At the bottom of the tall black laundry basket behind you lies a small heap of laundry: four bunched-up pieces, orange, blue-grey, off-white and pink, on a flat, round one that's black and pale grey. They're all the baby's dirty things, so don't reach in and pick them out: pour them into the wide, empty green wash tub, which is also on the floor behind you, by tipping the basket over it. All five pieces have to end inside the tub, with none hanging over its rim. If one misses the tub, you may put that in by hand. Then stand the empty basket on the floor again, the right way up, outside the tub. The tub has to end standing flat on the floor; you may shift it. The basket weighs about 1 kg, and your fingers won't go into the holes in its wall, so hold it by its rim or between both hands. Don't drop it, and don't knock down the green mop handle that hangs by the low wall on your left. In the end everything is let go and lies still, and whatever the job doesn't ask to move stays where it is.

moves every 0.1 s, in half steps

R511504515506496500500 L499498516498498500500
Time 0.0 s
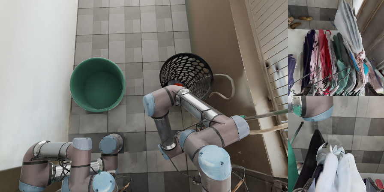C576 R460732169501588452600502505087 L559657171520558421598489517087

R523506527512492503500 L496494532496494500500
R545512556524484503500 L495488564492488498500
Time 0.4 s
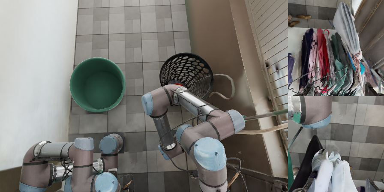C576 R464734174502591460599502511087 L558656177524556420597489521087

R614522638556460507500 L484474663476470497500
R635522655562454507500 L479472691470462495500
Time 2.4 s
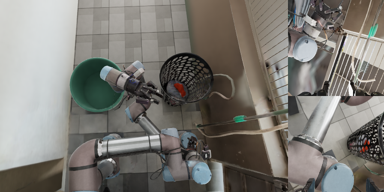C576 R562750238507595531538469587087 L516684291587484453550534580032

R643538653493438476500 L409686610453504484475
R631544660491438476500 L417692604453506482476
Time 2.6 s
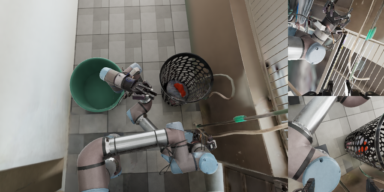C576 R571752247507595531525468592087 L510695298586476454552540576019

R622548664491440476500 L423696602453508480480
R612556667489440475500 L431700599453510480484
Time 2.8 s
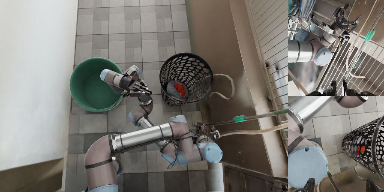C576 R578755256508595530511469595087 L505707304584468455555545571009

R604560671489440475500 L435704595451510478488
R596568673489442475500 L444706591451512478493
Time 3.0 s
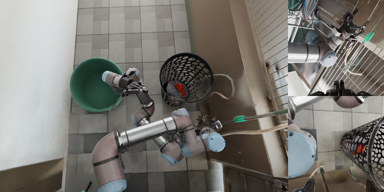C576 R585759266510595529498471596087 L501719310581460457558549565002

R592572677489442475500 L450710590449512476500
R586580676489444477500 L460714586449514474500
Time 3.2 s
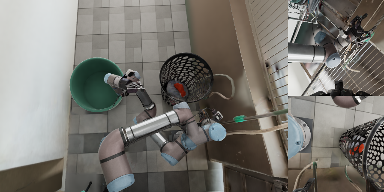C576 R590763277511595528485474595087 L498731316578452460562552558000

R582584678487446477500 L468716585449516474500
R576590678487446477500 L480718583449520472500
